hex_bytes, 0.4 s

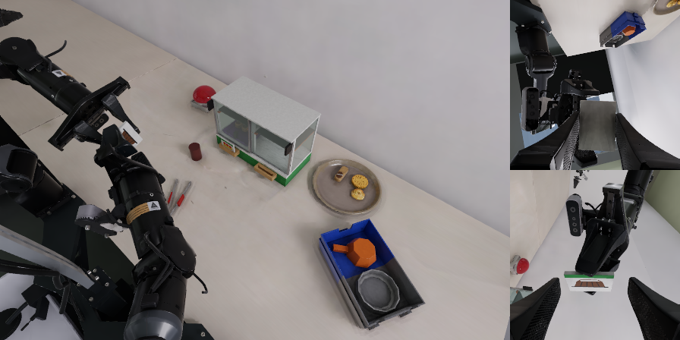R -219 346 325, -46 -8 88, -15 -97 -17, 74. L -233 350 356, 79 37 -48, 58 -24 78, 39. Camera 698, 0 78 63, 100 0 0

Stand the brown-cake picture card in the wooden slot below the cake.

7FD7FA8268008008003F5800800800800800800A9F
